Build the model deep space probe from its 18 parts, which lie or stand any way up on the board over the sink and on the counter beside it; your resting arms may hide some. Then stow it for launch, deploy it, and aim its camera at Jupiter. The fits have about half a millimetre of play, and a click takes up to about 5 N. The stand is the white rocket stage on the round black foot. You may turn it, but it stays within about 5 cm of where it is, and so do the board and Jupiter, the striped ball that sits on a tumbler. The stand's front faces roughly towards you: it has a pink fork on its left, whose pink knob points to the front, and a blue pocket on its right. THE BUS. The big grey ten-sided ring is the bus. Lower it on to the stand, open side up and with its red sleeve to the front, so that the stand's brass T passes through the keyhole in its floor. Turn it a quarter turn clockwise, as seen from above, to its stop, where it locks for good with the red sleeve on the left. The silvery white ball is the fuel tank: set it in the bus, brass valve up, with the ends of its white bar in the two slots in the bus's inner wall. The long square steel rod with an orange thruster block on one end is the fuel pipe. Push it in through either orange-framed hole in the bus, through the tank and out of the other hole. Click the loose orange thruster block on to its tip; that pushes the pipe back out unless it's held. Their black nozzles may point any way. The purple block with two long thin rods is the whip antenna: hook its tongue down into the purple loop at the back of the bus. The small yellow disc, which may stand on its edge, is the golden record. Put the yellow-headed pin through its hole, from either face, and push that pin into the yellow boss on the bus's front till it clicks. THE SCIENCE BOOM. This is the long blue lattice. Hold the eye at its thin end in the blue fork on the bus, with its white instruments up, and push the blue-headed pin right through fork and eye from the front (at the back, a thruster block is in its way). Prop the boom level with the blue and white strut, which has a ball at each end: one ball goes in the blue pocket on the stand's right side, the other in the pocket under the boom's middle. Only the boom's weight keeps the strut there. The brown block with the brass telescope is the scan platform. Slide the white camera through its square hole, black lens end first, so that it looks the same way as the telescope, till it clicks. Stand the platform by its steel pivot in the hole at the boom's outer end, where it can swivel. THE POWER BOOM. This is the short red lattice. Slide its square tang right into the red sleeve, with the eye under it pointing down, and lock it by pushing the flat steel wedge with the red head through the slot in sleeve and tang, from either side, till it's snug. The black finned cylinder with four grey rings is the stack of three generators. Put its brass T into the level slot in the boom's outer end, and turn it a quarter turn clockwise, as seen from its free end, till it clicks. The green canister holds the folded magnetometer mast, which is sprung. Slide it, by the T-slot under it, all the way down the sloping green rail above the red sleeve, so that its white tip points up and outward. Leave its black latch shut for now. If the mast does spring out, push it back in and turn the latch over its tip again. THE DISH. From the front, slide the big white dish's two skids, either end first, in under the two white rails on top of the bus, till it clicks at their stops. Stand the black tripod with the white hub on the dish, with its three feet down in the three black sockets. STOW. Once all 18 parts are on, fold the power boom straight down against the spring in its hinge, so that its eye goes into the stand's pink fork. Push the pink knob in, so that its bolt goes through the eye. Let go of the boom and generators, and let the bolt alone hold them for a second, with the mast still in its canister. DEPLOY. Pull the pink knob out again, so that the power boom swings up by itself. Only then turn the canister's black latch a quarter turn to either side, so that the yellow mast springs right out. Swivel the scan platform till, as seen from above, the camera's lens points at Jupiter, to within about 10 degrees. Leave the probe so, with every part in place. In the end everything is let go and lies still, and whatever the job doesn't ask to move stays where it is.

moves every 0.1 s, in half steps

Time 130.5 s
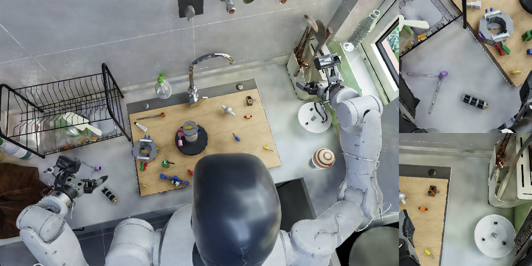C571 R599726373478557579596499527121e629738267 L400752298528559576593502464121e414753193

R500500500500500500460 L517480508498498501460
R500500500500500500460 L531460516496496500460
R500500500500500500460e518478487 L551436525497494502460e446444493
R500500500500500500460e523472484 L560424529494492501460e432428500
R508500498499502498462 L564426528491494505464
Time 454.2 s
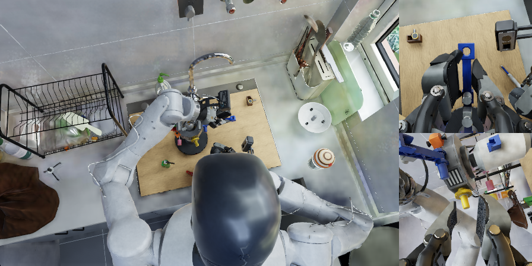C571 R510769323425507565480593468023e627755245 L526755344581559505506500400010e423742289

R528500485474488462500 L499498503
R528502485473486460500 L499498503
R528504488474486462500 L499498503
R527506490474488462500 L499498503
R527514490472488463500 L498498501
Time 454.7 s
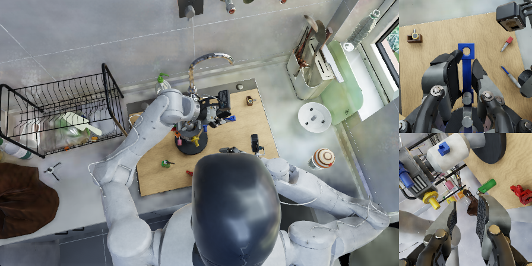C571 R517776317428552546519578441023e633745251 L526755344581558505506500400010e423742289

R523518491473488465500
R521528492472488463500
R521532492472488463500
R518534491473486465500
R518538491472486463500e472466581
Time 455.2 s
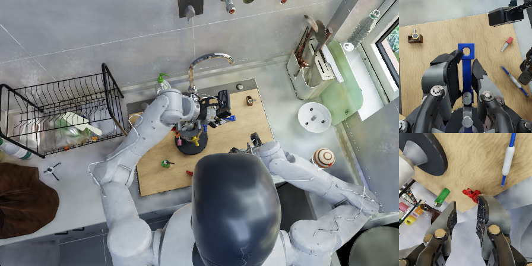C571 R524786312448584518549546426023e627743265 L525755344581558505506500400010e423742289

R518538491471486464500e478424594
R525538494474486462500
R526532500481490465500
R519524500485490472500
R509510504493494485500e479444539
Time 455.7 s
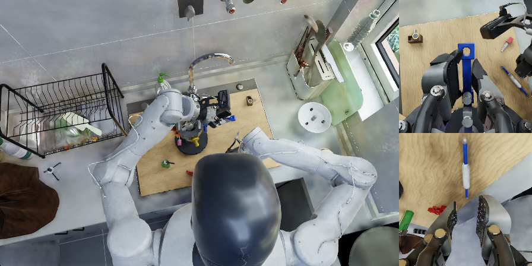C571 R529795308472596494565514425023e620727283 L525754344581558505506501400010e423742289

R502500508
R500498504
hold
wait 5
R490524499
R482550497
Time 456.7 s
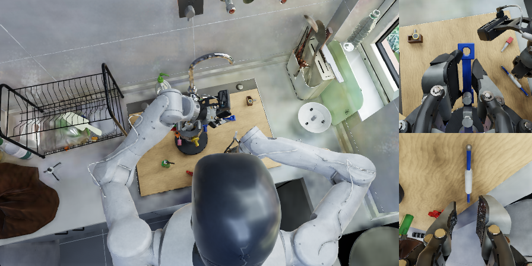C571 R528798310473596495565514425023e619725285 L525754344581558506506501400010e423742289

R482558490
R484554489e482500516
R489540493e484482517
R497526499
R499510503
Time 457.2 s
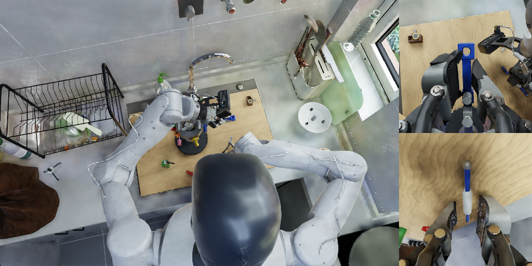C571 R525808308473596494565514425023e615726287 L525754344581558506506501400010e423742289

hold
hold
hold
R500502500498500501476
R500502500498500501476
R503502501500500500488
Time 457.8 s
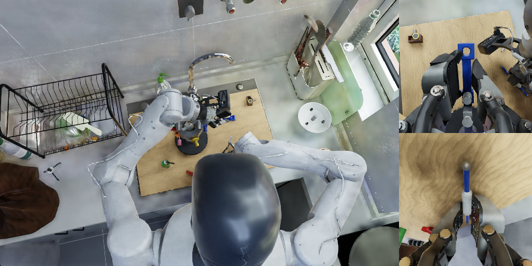C571 R525808308473596494565513425009e615726287 L525754344581558506506501400010e423742289

R503500501500500500491
R501500502500500500491
R501500502500500500491
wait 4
R501488502
R500474500
R500456500
R501446502e502438511
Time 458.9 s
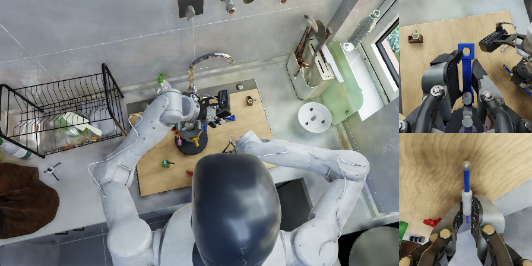C571 R525803307472596493565513425009e615724288 L525754344581558506506501400010e423742289

R500464504e499448510
R503486505
hold
hold
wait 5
R496486509513500502491
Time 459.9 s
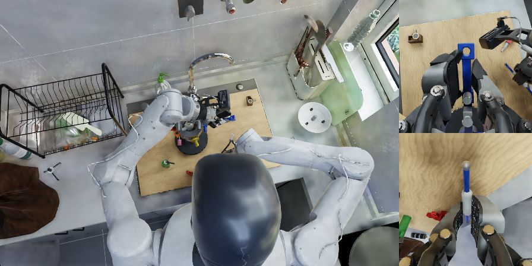C571 R525799308473596495565515425009e616717288 L525754344581558506506501400010e423742289

R492472517523500502491
R488454526534498505491
R486444534544498506491e515466491
R485438533547498508491e514466489
R487438532548498506491
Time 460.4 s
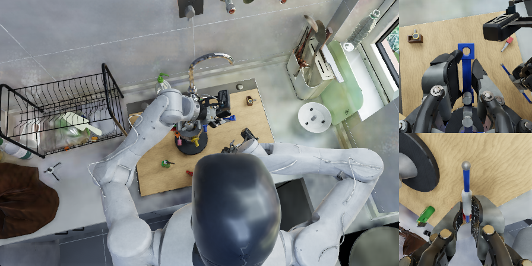C571 R521787316468590529564543436009e619712286 L525754344581558506506501400010e423742289

R487438532546498507491
R484438531547498508491
R483442534547500508491
R484448531546498507491
R485466528544498506491
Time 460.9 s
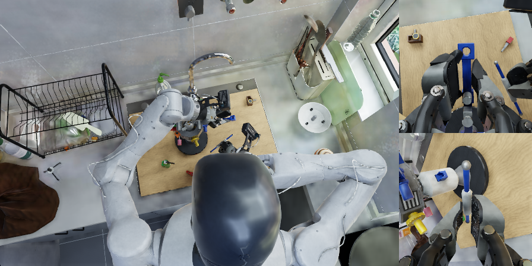C571 R517771327462566565560571463009e620712286 L525754344581558506506501400010e423742289

R482480525544498506491
R483496522541498505491
R484506519539498506491
R486512523539498506491e480550510
R487520525538498505491e477554509
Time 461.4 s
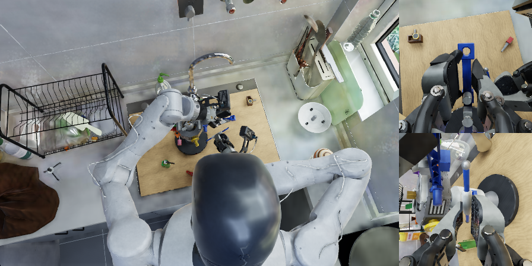C571 R513768334457532585555583496009e615720288 L525754344581558506506501400009e423742289

R486522527540500504491
R485522528543500504491
R484520527541500505491
R485522526541500505491e467564499
R486518523535500504491e474564492
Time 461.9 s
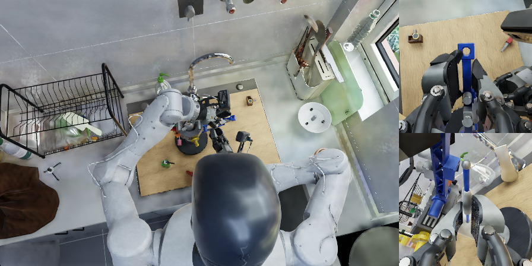C571 R509770342456494590550581530009e607732291 L525754344581558506506501400009e423742289

R492520521525502503491
R496508512515500502491
R498506504e499514494
Re503508493
hold
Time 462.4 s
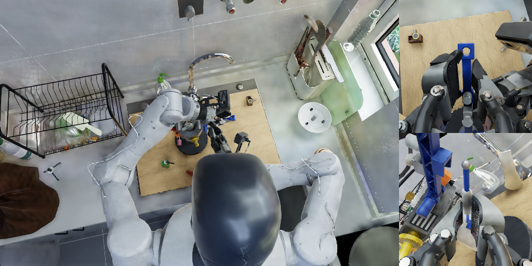C571 R507772344456485589549579537009e605738290 L525754344581558506506501400009e423742289

hold
hold
hold
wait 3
R496504498500500496491
R492508498499500491491
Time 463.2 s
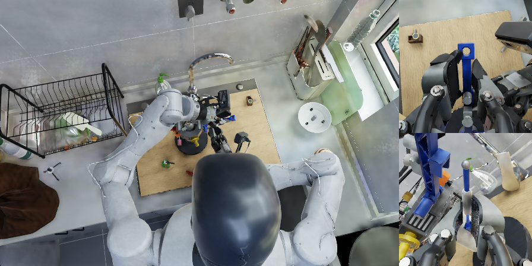C571 R508772344456486589551578537009e605739289 L525754344581558506506501400009e423742289

R489508497499498491492
R489504497500498493491e505514490
R492504498500500493491e508520486
R497506499499502494491
R497504499
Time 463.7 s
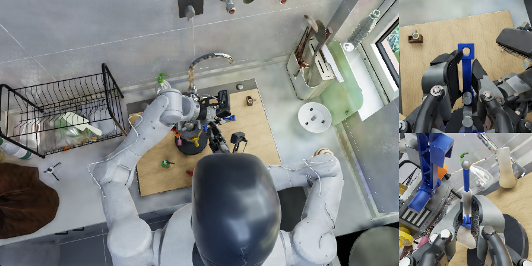C571 R506774344455489589556574537009e605741288 L525754344581558506506501400009e423742289

hold
hold
hold
R496502498499500498492
R494504499500500493492
R494504499
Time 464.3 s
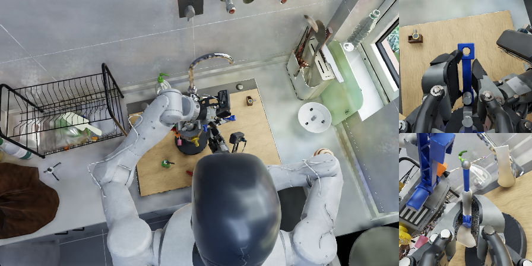C571 R505774344455491589558572537009e605741288 L525754344581558506506501400009e423742289

hold
hold
hold
L501504502501500506492
L503508501502500511492
L503510501502500511492
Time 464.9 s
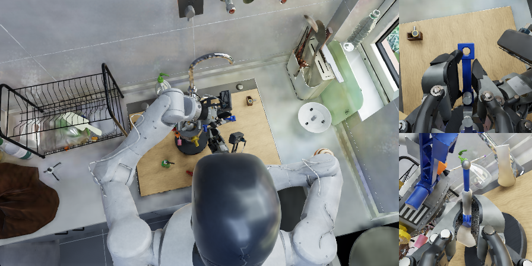C571 R505775343455491589559572537009e604741289 L526755344578562506506501400009e424741290

L503508501501500509492
L503508501501500509492
L501508502501500509492
L501508502501498509492
L501508502502498511492
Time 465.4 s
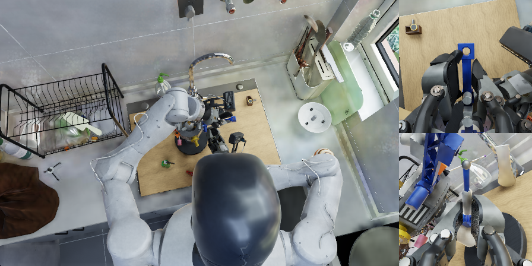C571 R505775343455491589559572537009e604741289 L526757344574567507507502400009e425739292

L503510501502500511492
L503506501500500507492
L501506502500500507492
L501508502501500509492
L501508502499500510492
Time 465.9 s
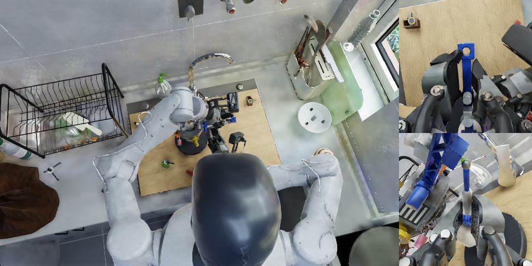C571 R505775344455491589559572537009e604741289 L526759344568573507506503400009e427737294

L501508502499500510492
L501506502500500507492
hold
hold
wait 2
R500498500497498499492
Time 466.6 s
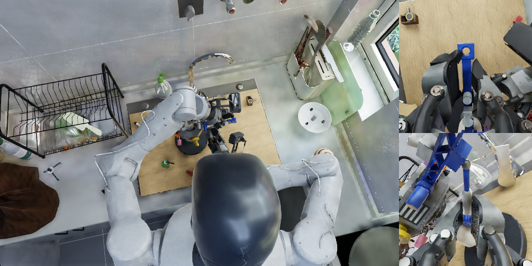C571 R505775344455491589559572537009e604740289 L527760344565575506506503400009e429736295

R499498503497496499492
hold
hold
hold
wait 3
L500504500499500503492
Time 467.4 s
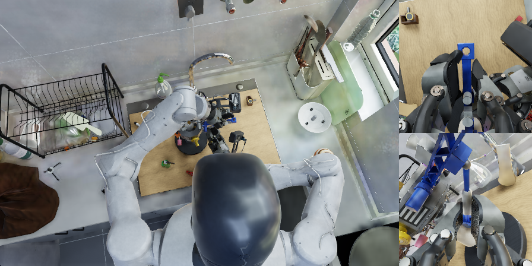C571 R505774344454492588559572537009e605739289 L527760344565576506506503400009e429736295

L501506497500500507492
L501506497500502507492
L502508499500502507492
L502508499501502509492
L501508497500502507492
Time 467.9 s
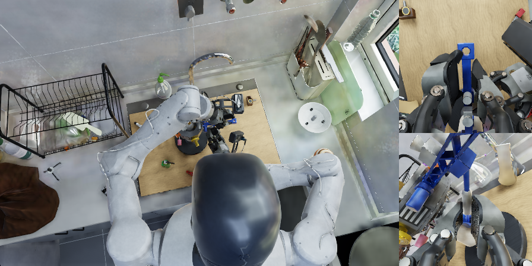C571 R505774344453492588558572537009e605739289 L527761344560580506505504400009e431734297

L499508498500500507492
L500508500499500510492
L500506500500500507492e502482508
L499506498499500506492e500484507
L499508498498500508492
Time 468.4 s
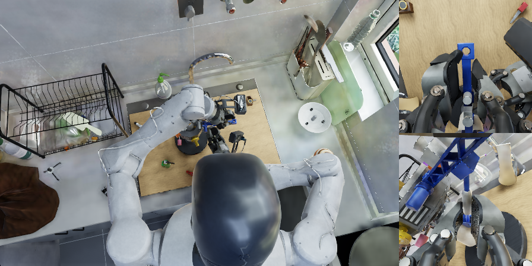C571 R505774344453492588558572537009e605739289 L527763344555584506505504400009e432732298

L499508498500500507492
L499504498
hold
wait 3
R500500500500500500514
R500500500500500500509
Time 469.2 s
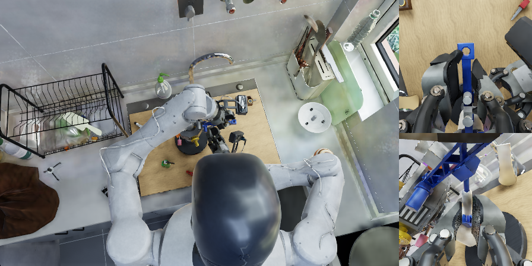C571 R505774344453492588558572537014e605739289 L527763344553585506505504400009e433731299

R500500500500500500506
hold
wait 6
L500502500499500498514
L500502500499500498509
L500500500500500500506
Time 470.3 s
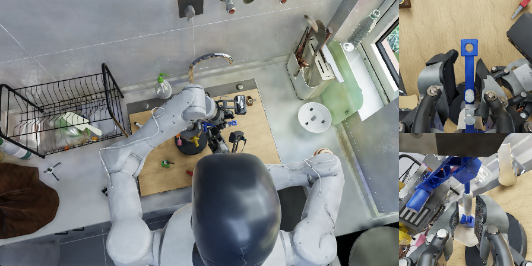C571 R505774344453492588558572537018e605739289 L526764344552585506505503400018e433731298

L504496500
L506494499
L506494499
L506494499
L506494499
L506494499
L506494499
L504496500
hold
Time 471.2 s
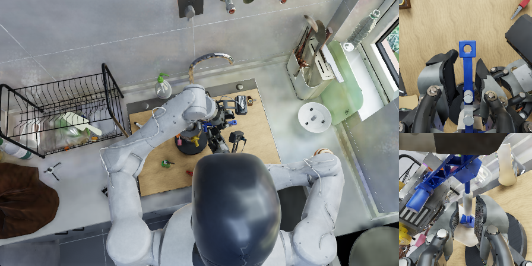C571 R505774344453492588558572537018e605739289 L526764344552585506505504400018e433731299

hold
hold
hold
R508502486 L490482499500500500516
R515502472 L478466499500500500516
R522506456 L468444501500500500510
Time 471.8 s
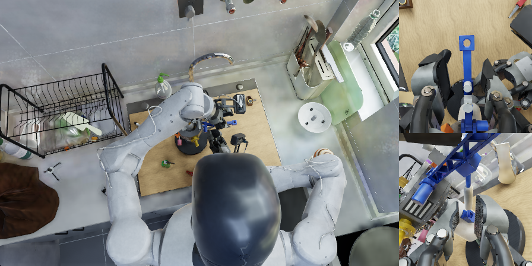C571 R507774340453492588558572538018e607740288 L524759344553585505505503400033e431729298

R526506451e534518467 L465432500
R518506468e527520472 L463438497507500500500
R510506489 L463454493512500500500
L445474480524502501500
L427484472534504502500
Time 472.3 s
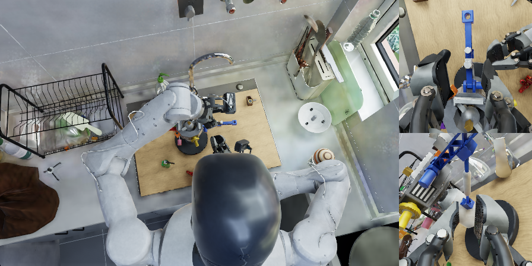C571 R510775335453492588558572537018e611742284 L513747341552584516504517402033e420725294

L411492463540506504500
Re508512486 L403492461544506503500
Re509514485 L395490464543504502500
R504502500 L388490468540502504500
L389492477533502503500
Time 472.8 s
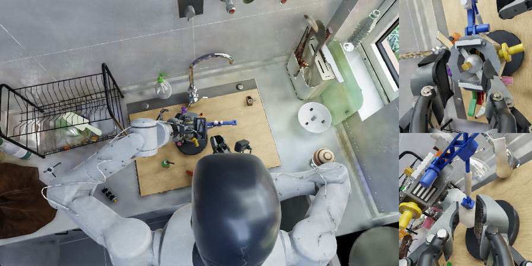C571 R510775335453492588558572537018e612744282 L488743334553572544499553415033e394725271

L396492484525502503500
L405496491517500504500
L414496494514498503500
L423498498511498503500
Re505510490 L430500496509498504500e484394409
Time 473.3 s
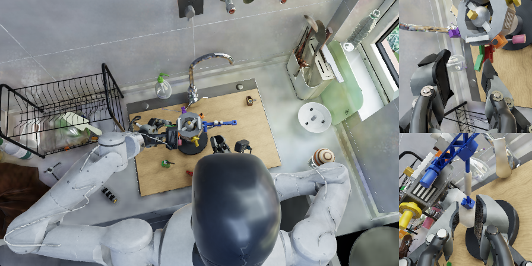C571 R509775335453492588558572538018e612744282 L467739332554564555498566425033e381707242

Re506512487 L430498496509500504500
L424498495510500505500
L419496498512498504500e534364422
L416498498511498503500e542378434
L401510493506500510500
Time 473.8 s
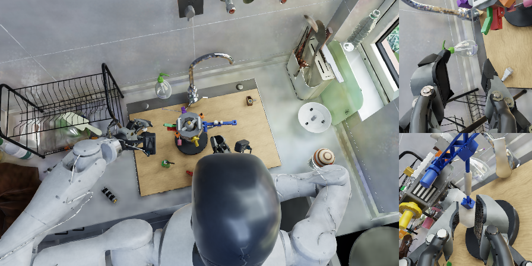C571 R510775335453492588558572537018e613745280 L449737332554558561495575434033e385680224

L390510493507500512500
L409520490500500519500
L435536486488500526500e519464500
L462548481481504533500e512468523
L472558477475506539500
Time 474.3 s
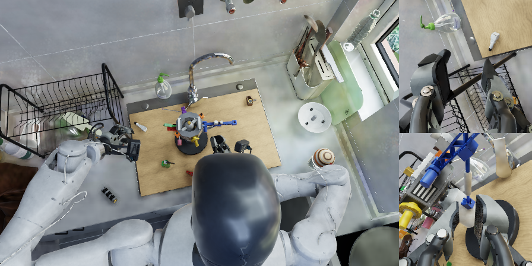C571 R510775335453492588558572537018e613746280 L432745328541574554476566428033e390671222

L479562478470506539500
Re504508491 L482564478470506539500
Re504508491 L487554482474506535500e516466568
L491548485478506530500e532448567
L485548483477506531500
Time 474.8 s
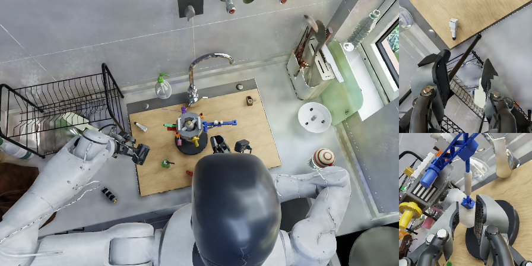C571 R510775335453492588558572537018e613746279 L427759323516593533456536418033e394664237

L486550481477504531500
L488554484477504531500e559450588
L488560481475506532500e578446600
L488576488477506531500
L496590498481504526500
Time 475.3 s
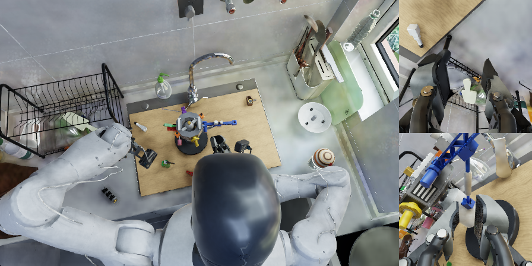C571 R510775335453492588558572537018e613746279 L425774320490598515447507416033e407657260

L505592509486502516500
L515588517493502507500e543536596
L517584534e537546587
L518584545
L519566568
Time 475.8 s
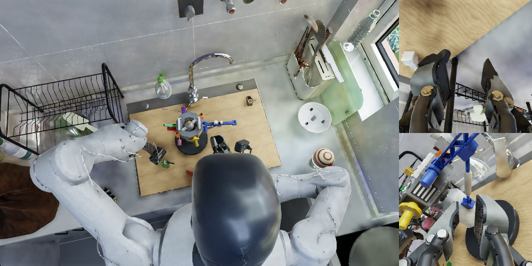C571 R510775335453492588558572537018e613746279 L429794329486598510446501416033e416668283

L519548584497502499500
L516526598
L513514605500502500500
L511506590
L509506572500502500500
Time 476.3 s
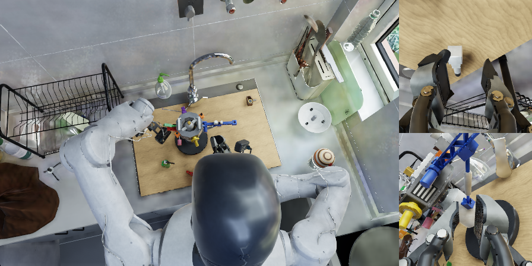C571 R510775335453492588558572537018e613746279 L433799352487599510444501417033e425679295

L504504537
L501502513
hold
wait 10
L498516501
L497532502502500499500
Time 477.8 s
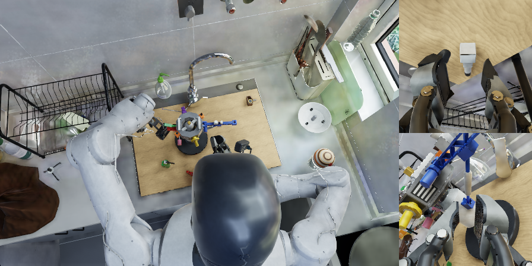C571 R510775335453492588558572537018e613746279 L433801355487599510444501417033e428682297

L496538500
L494534501
L495524503
L497516502
L498508501e512500504
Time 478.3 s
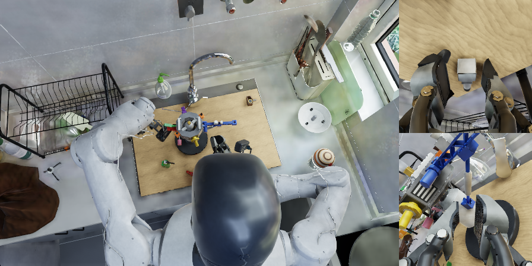C571 R510775335453492588558572537018e613746279 L432808356487599510444501417033e428687299

Le511496503
L496498500
hold
hold
L498500501501500502467
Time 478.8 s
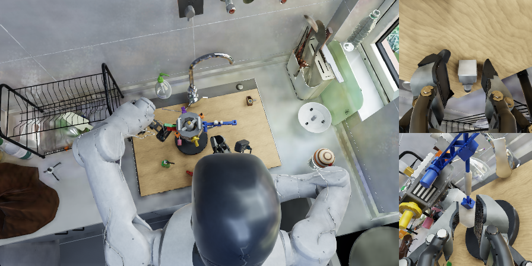C571 R510775335453492588558572537018e613746279 L432808356487599510444501417033e429687299

L498500501501500502467
L500500500500500500480
L499500498500500500481
L499500498500500500481
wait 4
L498486501
L498474501
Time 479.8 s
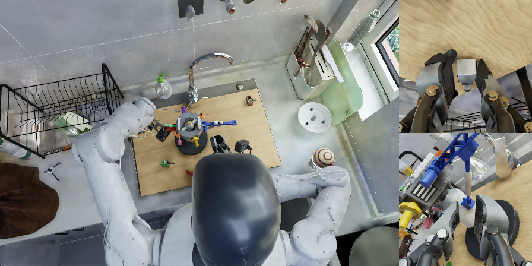C571 R510775335453492588558572537018e613746279 L432806356487599510444501417021e429685298

L499458503
L500450500
L501466502
L500488500
hold
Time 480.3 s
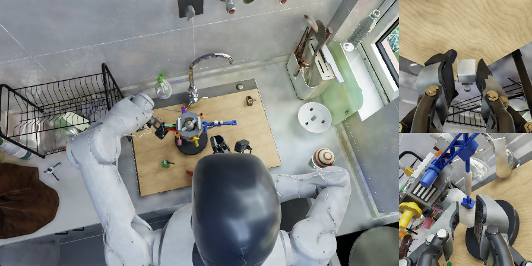C571 R510775335453492588558572537018e614746279 L432799356487599511444501417021e428680296

hold
hold
hold
R521508504493500493514 L499506479
R544516506489498486514 L499512461
R573522511483498480509 L502510447
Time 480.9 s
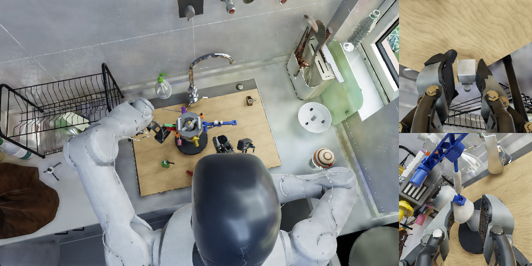C571 R515778335452501587563570534030e618742277 L432800351487599511443501418021e427679295

R589528515477498474500 L505504443
R589524523474498469500 L509496435
R583518528473498467500 L513490429
R571508536474498469500e542444465 L515488432
R562504539473498467500e527452476 L513490438
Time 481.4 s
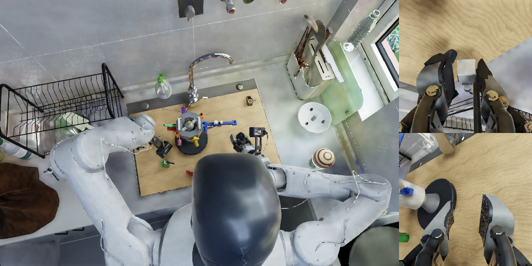C571 R534786340454539580580556519031e632726269 L434799334487599510443501418021e423672290

R552498543474498469500 L508492455
R547496546477496470500 L505494471
R547498553477496470500 L503496489
R544498560477496470500 Le489504497
R540498565478496471500 Le489504497
